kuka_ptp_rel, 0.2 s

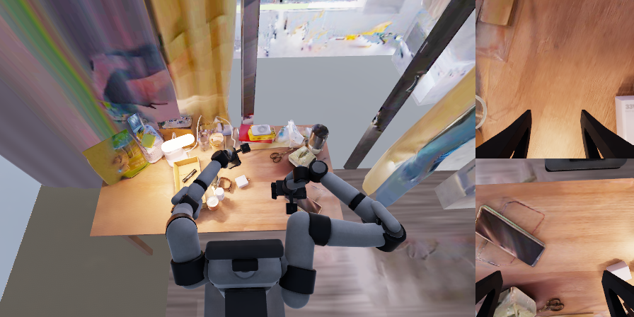R joints -17 82 -17 -141 -21 -47 -85, 305 -189 233, -2 0 -100, 4 100 0, 89. L joints -33 6 -37 -65 -19 36 -49, 580 13 69, 25 -37 -90, -94 -33 -12, 43. Camera -153 10 1344, 51 0 -86, -3 -100 -2

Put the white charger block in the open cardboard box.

L: PTP_REL {A1 0.89, A2 2.96, A3 -2.40, A4 -6.10, A5 2.42, A6 3.95, A7 0.21}
L: GRIP(78.2)
